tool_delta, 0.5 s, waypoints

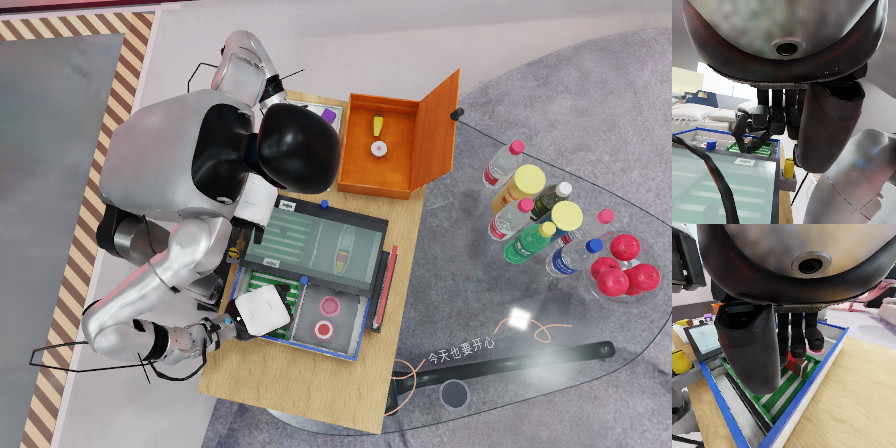R -138 1236 164, -4 99 16, 86 -5 51, 16, tips 6 106 211, -10 161 199, -14 78 131, -32 79 122, -52 87 115. L -215 1157 291, -63 73 -25, 26 50 82, 29, tips -57 -95 195, -71 -171 185, -50 -79 119, -66 -79 108, -83 -83 96. Camera 1457, 0 96 27, 100 0 0

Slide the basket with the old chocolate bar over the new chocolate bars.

R517499497495501499484t500499500i500501500l500500500 L500500500500500500501t500500500m500500500
